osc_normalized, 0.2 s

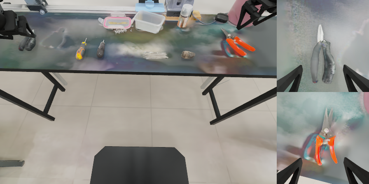R 675 -389 90, 8 3 -100, 36 -93 0, 77. L 637 479 46, 43 7 -90, 17 -99 0, 77. Base. Camera 219 24 363, 49 -1 -87, 1 -100 2

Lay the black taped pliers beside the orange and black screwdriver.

[0.000, 0.000, 0.000, 0.000, 0.000, 0.000, -0.56, 0.007, 0.012, -0.030, 0.000, -0.009, -0.018, -0.57, 0.000, 0.000, 0.000]
